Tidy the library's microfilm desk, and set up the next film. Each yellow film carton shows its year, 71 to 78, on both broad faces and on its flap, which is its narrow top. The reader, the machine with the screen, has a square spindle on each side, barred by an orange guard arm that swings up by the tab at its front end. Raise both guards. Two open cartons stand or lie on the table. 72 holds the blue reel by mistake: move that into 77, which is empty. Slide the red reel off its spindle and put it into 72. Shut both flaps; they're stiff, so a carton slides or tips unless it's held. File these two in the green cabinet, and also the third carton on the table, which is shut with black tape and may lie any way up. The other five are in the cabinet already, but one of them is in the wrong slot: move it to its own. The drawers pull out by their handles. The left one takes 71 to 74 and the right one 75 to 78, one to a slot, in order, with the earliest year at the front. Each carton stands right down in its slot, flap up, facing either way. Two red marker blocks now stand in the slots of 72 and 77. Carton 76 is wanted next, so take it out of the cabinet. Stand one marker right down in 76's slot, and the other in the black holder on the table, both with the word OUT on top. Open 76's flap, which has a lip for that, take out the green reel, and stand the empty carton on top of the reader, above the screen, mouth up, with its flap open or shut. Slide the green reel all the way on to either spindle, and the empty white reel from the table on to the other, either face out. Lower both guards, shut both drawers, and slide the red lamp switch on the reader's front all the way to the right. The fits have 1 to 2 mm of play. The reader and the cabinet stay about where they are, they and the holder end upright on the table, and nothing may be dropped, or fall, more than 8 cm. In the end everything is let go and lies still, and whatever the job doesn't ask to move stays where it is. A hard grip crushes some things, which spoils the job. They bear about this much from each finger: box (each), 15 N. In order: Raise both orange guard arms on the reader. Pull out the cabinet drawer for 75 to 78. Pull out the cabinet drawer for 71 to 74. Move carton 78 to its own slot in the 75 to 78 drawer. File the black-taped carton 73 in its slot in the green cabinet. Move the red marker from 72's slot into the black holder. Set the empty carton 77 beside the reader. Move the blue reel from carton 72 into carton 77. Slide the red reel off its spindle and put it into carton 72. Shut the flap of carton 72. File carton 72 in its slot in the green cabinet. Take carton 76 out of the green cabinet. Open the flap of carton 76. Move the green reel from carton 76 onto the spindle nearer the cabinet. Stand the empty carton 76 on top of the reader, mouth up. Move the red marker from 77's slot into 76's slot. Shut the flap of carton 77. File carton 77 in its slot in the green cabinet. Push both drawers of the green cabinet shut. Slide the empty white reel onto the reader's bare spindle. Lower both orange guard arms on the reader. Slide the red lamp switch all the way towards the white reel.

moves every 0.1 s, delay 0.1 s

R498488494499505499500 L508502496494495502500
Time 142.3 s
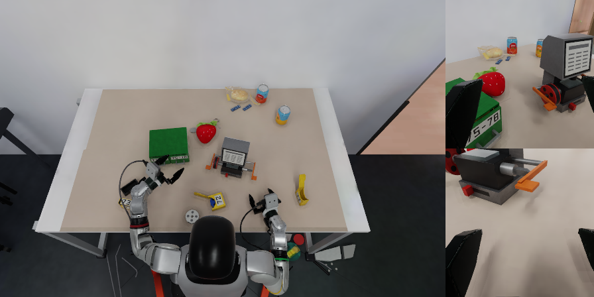C559 R543766357469525591595506531084e552754270 L460730375569494572572494430083e433746298

R496476488498510499500 L517505493487490503500
R492467483497516498494 L526511491483488505494
R492465483497520497494 L528516492483487506494
R492480490497521496488 L528526495483487508488
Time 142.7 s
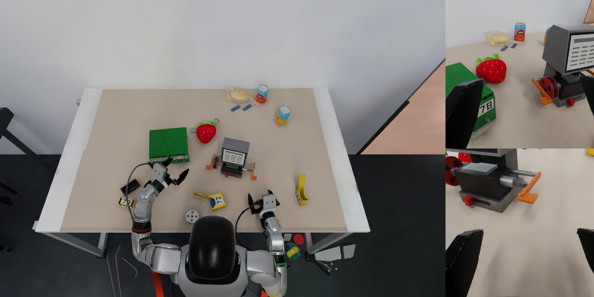C559 R542758354482528594598505517081e550754268 L465732373560508580580489441080e434747297

R491495497497520496488 L529532498484488509488
R494503501498514496488 L521526499489492508488
R494512510498512497488 L519529501490493508488
R494520519498512498488 L518532504490491508488
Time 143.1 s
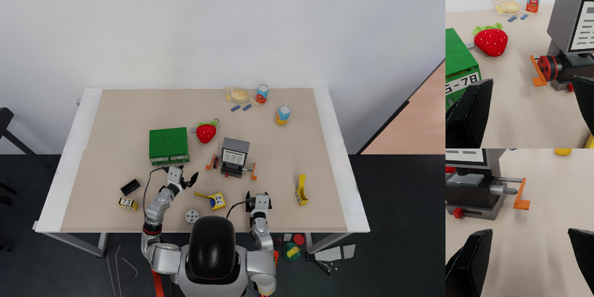C559 R540755353505531595600502494064e542757271 L473742372547526584588489454064e440751299

R492526524498513499488 L520534506490491508488
R494524521498510499488 L519535506491491509488
R494520518499507499488 L516535507492492509488
R494515516499504499488 L515531506493493508488
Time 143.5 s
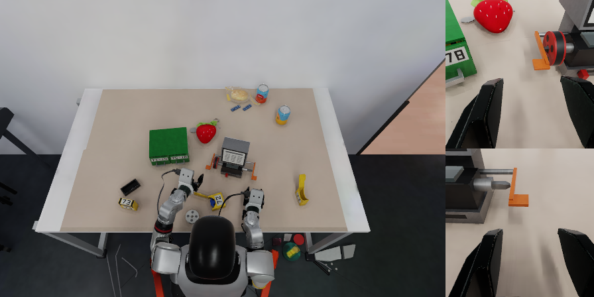C559 R539763360519533593598501480046e536759276 L479753373535539585594492465046e448753301

R494512513499503499488 L513524506495494506488
R495507508500501500488 L510514504497497504488
R495503504500500500488 L508511504498498504488
R495499502501499500488 L507510503498498503488
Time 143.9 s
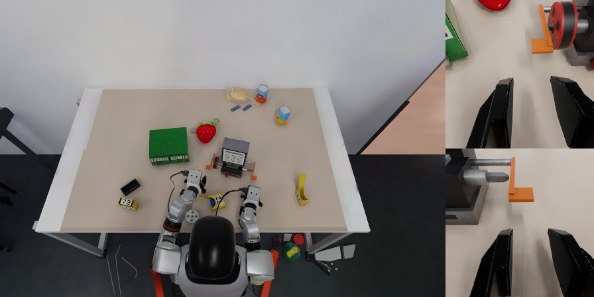C559 R539767364523534591597500475028e534759279 L483761374526547584596497472029e453754301

R495498502501499500488 L508510503498498502488
R495498502501499500489 L508508503499499502488
R495498501500499500491 L508506503499499502490
R496498501500499500493 L508505503499499502492
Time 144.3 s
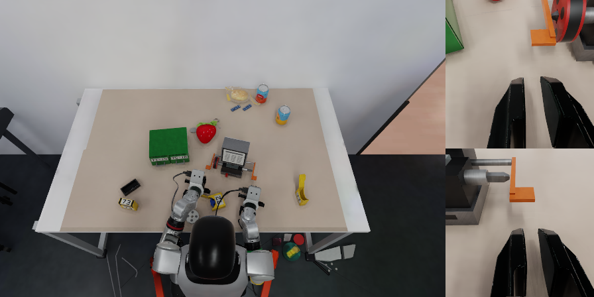C559 R538767364523534591597500475011e534759279 L484765375522550584597499475012e455754302

R497499500500499500495 L507505502499499502494
R499498500 L507505502500499502495
R499498500 L506503501
L506500501
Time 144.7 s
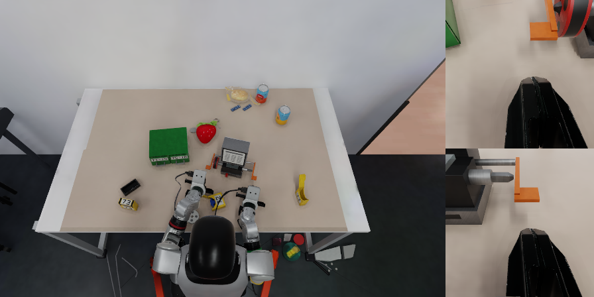C559 R538767365522534591597500476000e534759279 L485768376519552583597500478000e456754302

L505498500
L505499500
L505498500500501500504
L505498500
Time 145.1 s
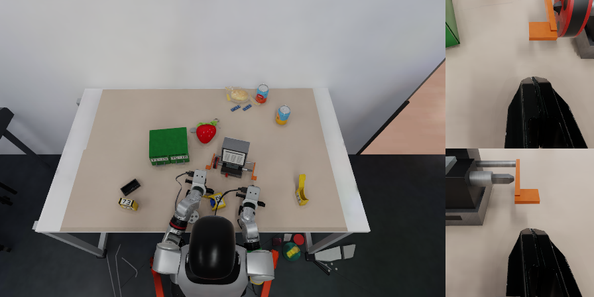C559 R538767365522533592597500476000e534759279 L485768376519552584598501478000e457755302

L504499500
L502499500
hold
hold
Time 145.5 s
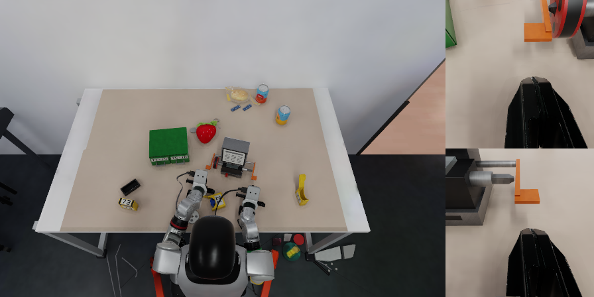C559 R537767365522533592597500476000e534759280 L486767376519552583597501477000e457754303

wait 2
R502502509 L503500509501501500500
R503503518500501500500 L506500518501502501500
R504500520 L507498521
R506498517 L505496518500501500500
R505489510 L502488511
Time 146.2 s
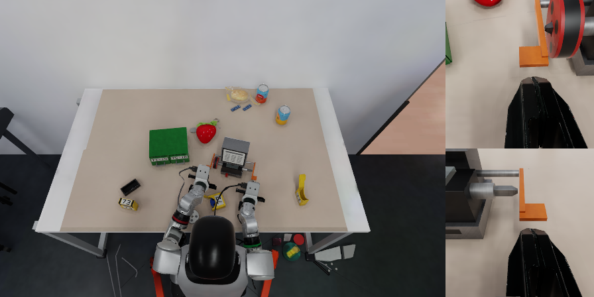C559 R538766370523532592597500476000e534759285 L488766382520551584597502475000e458752307

R504483506 L501480506
R504476505 L501475505
R504474507 L502473507
R504477509 L502475509
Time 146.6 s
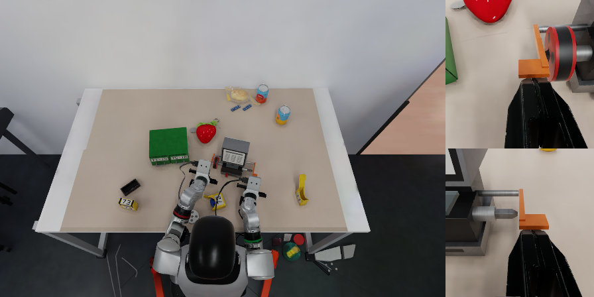C559 R538760373523533592597500476000e534757290 L489759385520551584597503475000e460749312

R505478511 L502477511
R506480514 L502481514
R507482517 L503483517
R506488515 L503489515
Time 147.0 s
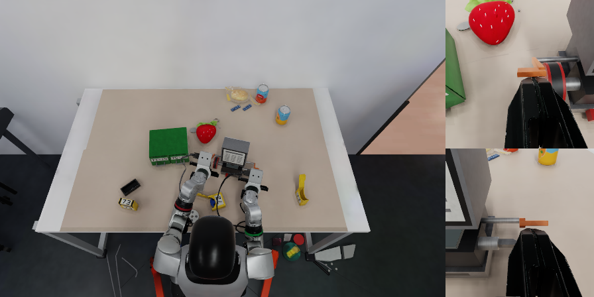C559 R540752377523533592597500476000e534755297 L491751389520550584597503475000e463744318

R504495511 L502495511
R504498508 L501496508
R504497508 L501495508
R503496509 L502494508
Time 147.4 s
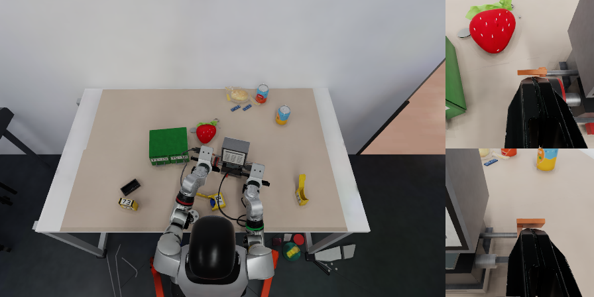C559 R541749380523534591597500475000e534753302 L492749393520551584597502476000e464740321

R503495509 L502494508
R502496507 L501495506
R502497504 L500496504
R502498502 L500496503
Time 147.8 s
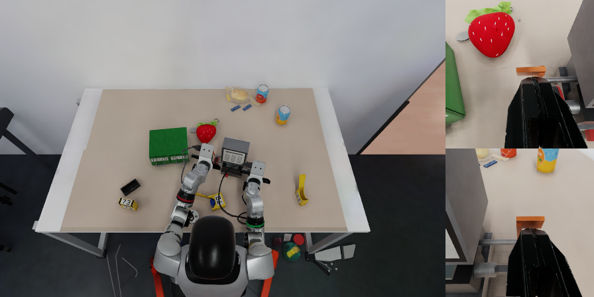C559 R541749382523534591597500475000e534752304 L492748394520552583597502475000e465738322

R501498502 L500496502
R501498502 L499496502
R502498502 L499495502
R501498502 L500496501
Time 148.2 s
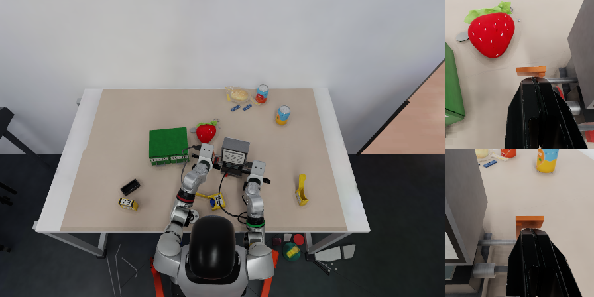C559 R542749382523534591597500475000e535752304 L492748395520552583597502475000e465738322

R501498501 L500497501
hold
hold
R498496491 L498494492
R497493482 L496489483
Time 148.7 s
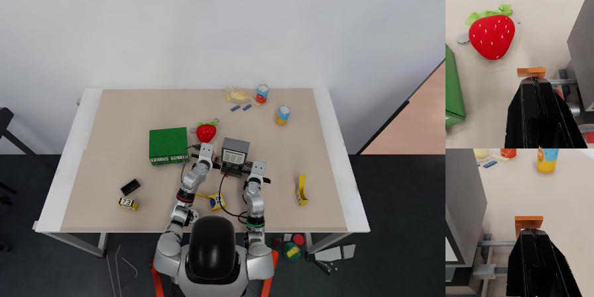C559 R542748383523534591597500475000e535752304 L492747395521551584597502475000e464738322

R497494484 L488498483501498500500
R497499491 L481513487499495500500
R498503497 L472521492500492500514
R498504498 L467522494501490500514
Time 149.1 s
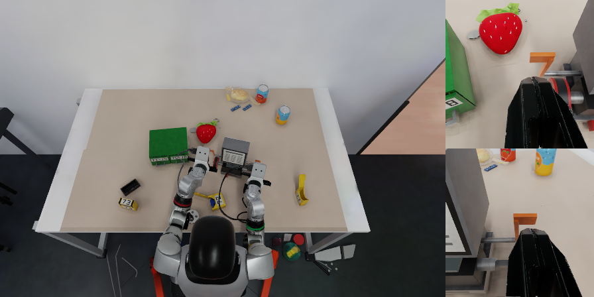C559 R541746379524533592597500475000e534753303 L487747391518550585598501479002e463741319

R498504498 L470518495502491500510
R498504498 L470517495502490500535
R499503498 L467519495502489500534
R499502499 L467521495501490500520
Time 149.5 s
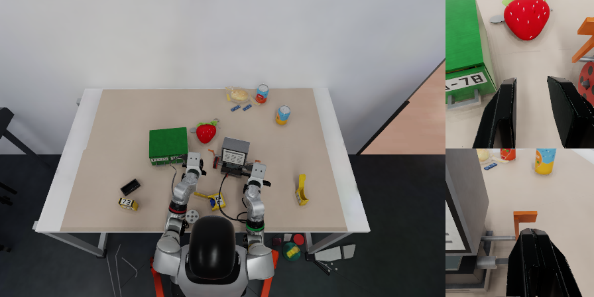C559 R541746379524533591597500475000e534753302 L477753389508548587600501490034e459747314

L469519495501490500516
L473517495501492500513
L476516495501493500508
L480513496501494501500
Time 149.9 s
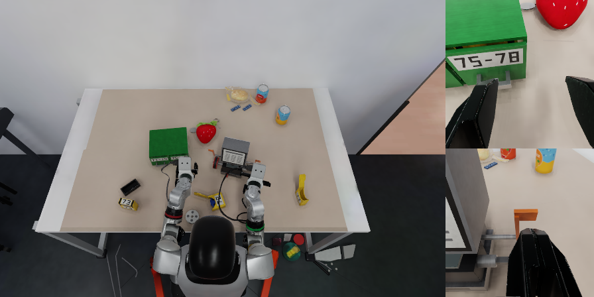C559 R541746378523533591597500475000e534753302 L466759388499546589600500501057e456750309

L487510497500496501500
L488510496499496501500
L488511496499496500500
L488512496499496500500
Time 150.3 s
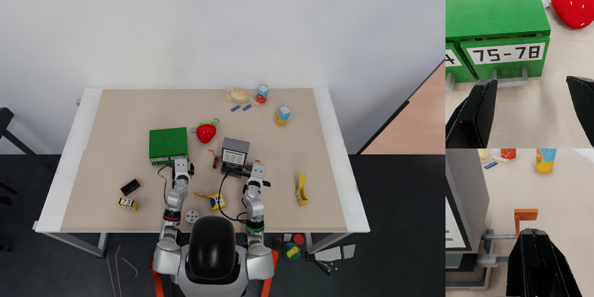C559 R541746378523533591597500475000e534753302 L462761388494545589600500506058e454752307

L490511496499497500500
L490511496
L490511496498497501500
L490511496498497501500
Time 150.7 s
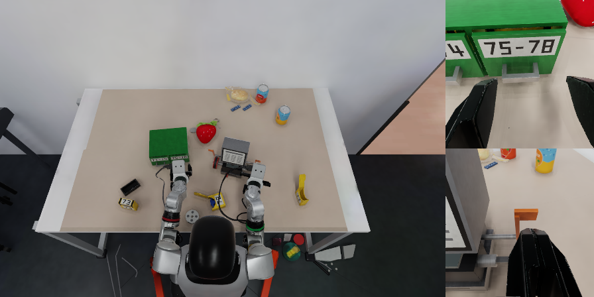C559 R541746378523533591597500475000e534753302 L459763388492544589600500509058e454752306

L493509496
L496508496
L497507496
L497507496
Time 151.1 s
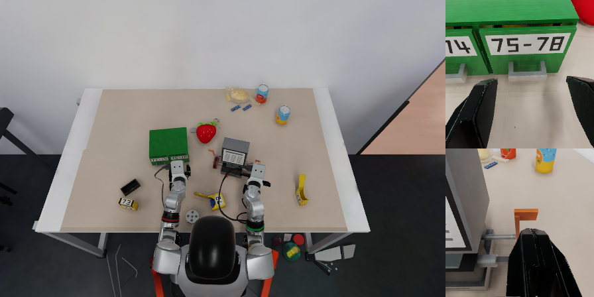C559 R541746378523533591597500475000e534753302 L458764388491544589599500511058e454752305

L497506496
L498504498
L499503499
L499502499
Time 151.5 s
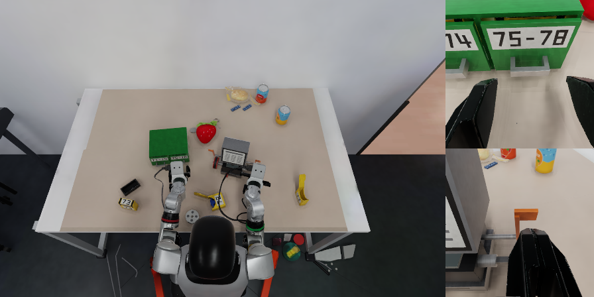C559 R541746378523533591597500475000e534753302 L457765387490545589599500511058e453753305

hold
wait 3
L500502505
L499505510
L499505513501500501500
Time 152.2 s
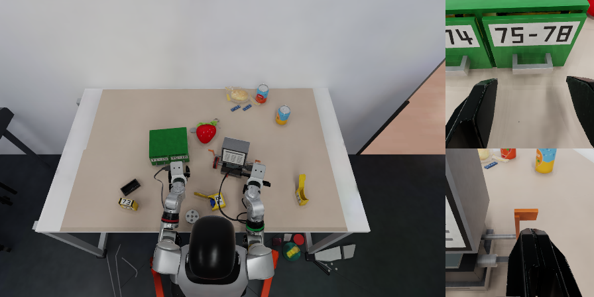C559 R541746378523533591597500475000e534753302 L457766387489546588599501512058e453753305

L500504512
L501502510
L501500507
L501499507
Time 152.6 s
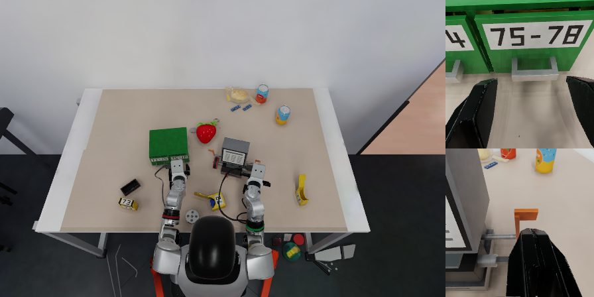C559 R541746378523533591597500475000e534753302 L456769391489546588599501512058e454751307

L501500508
L501500510
L501500509502501500500
L501499506
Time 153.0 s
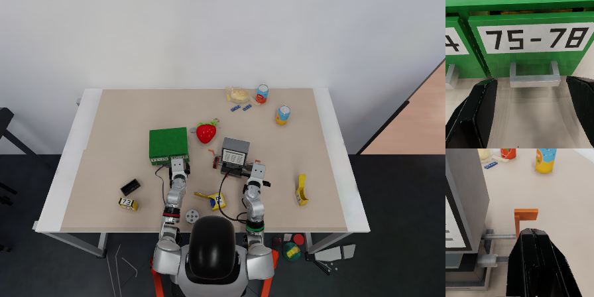C559 R541746378523533591597500475000e534753302 L456770393489546588599501512058e454751308

L501497503
L501495503502501500495
L501495503501500500495
L502496502501500500494
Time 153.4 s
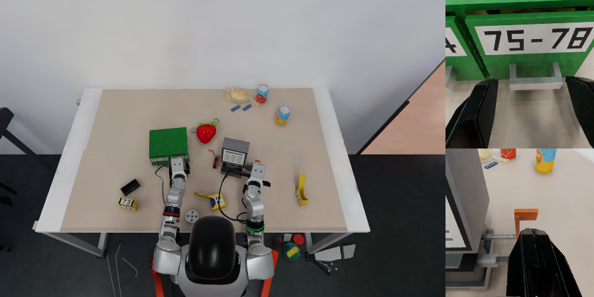C559 R541746378523533591597500475000e534753302 L456770394489545589599501511056e454750309

L502497501501500500494
L501499500500500500494
L501499500500500500494
L501500500500500500494
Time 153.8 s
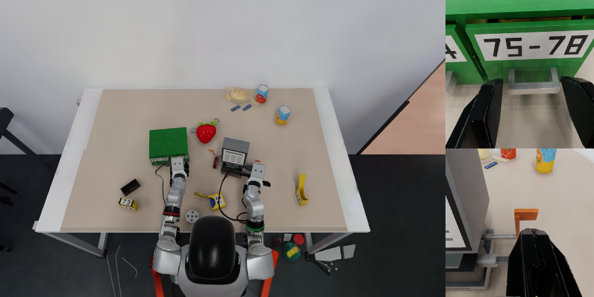C559 R541746378523533591597500475000e534753302 L456769394490544589599501511048e454750309

L501499501501500500494
L500499501500500500494
L500500500500500500494
L500501500500500500494
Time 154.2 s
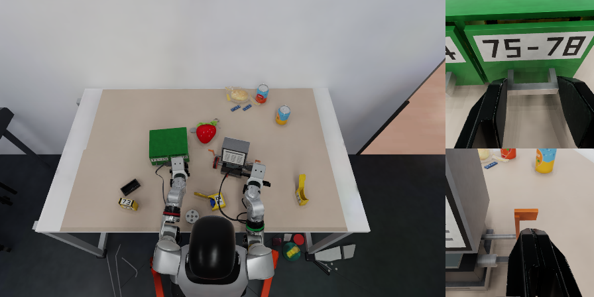C559 R541747378523533591597500475000e534753302 L457769394489544589599501511040e454750309

L500501500500500500495
L500501500500500500495
L500501500500500500507
hold
